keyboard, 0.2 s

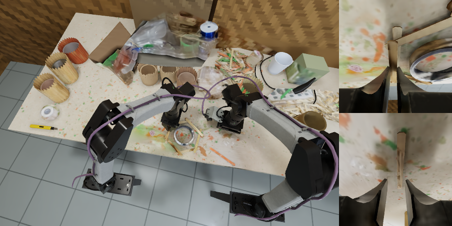R 292 714 225, 0 100 -1, 30 1 95, 29. L 0 715 230, 0 100 0, 95 0 -31, 10. Camera 747, 0 92 39, 100 0 0

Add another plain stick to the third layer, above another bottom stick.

R> f6 s1 L> a1 f5 x10
